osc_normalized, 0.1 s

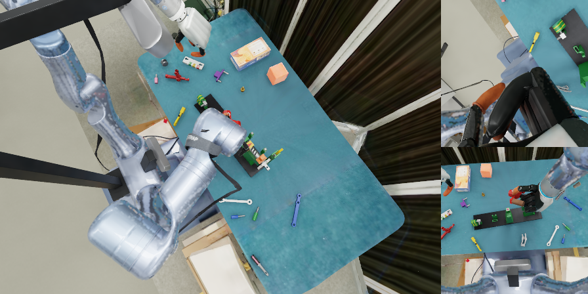R 337 -18 408, 63 74 -23, 15 -41 -90, 25, tips -36 95 113, -58 117 139, -43 77 79, -57 76 66, -73 78 56. L 342 256 405, -52 1 -86, 70 -58 -43, 27, tips 13 94 119, 35 123 141, 30 83 80, 44 81 69, 59 84 56. Camera 197 -224 1051, 12 20 -97, 87 -50 0

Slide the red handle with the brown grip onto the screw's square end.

[0.000, 0.000, 0.000, 0.000, 0.000, 0.000, 1.00, 0.000, 0.000, 0.000, 0.000, 0.000, 0.000, 0.000, 0.000, 0.000, 0.000, 0.000, 0.000, 0.000, 0.000, 0.000, -0.007, 0.044, -0.004, 0.000, 0.000, 0.000, 0.35, 0.000, 0.000, 0.000, 0.000, 0.000, 0.000, 0.000, 0.000, 0.000, 0.000, 0.000, 0.000, 0.000, 0.000, 0.000]
